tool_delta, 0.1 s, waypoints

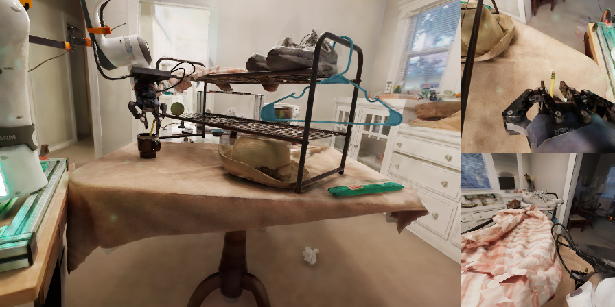R -268 117 841, 36 75 -55, -84 0 -55, 40. Camera 247, 1 23 97, 100 -6 0

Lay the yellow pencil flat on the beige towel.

R496501504500501500499
